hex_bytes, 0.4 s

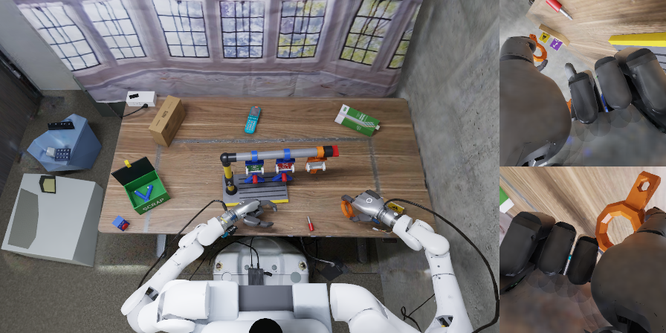R 383 1262 407, -14 97 19, 29 23 -93, 68, tips -62 -120 240, -62 -205 240, -21 -141 139, -5 -146 136, 10 -155 126. L 67 1277 377, 84 48 -26, 26 8 96, 46, tips -50 136 229, -51 194 230, -19 148 133, 3 148 132, 18 157 122. Camera 1387, -2 90 43, 100 2 0

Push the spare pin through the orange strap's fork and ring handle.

800800800800800800BC98008008008008008008008008008008008008008008007A88019848D5AA4A4197080E81F7F980E7DB7FA800800800800800800800800800
